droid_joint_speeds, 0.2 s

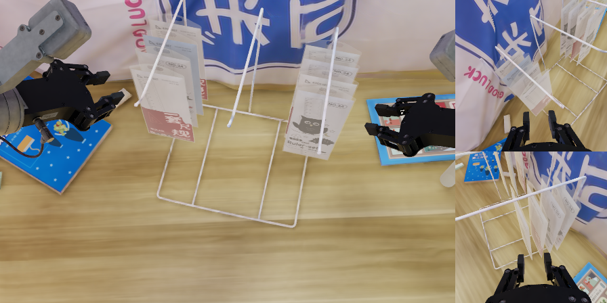R joints 27 57 -24 -103 36 41 48, 471 -158 248, 39 70 -60, 87 -49 -1, 27. L joints -25 59 10 -115 -29 55 -48, 464 211 318, 55 -53 -64, -77 -61 -16, 27. Camera 139 42 884, 40 2 -92, 4 -100 0

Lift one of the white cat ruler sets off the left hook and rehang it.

[0.68, -0.12, -0.48, 0.49, -0.32, -0.30, 0.81, 0.63, -1.36, -0.17, 1.28, 0.46, 0.32, 0.01, -0.58, 0.63]
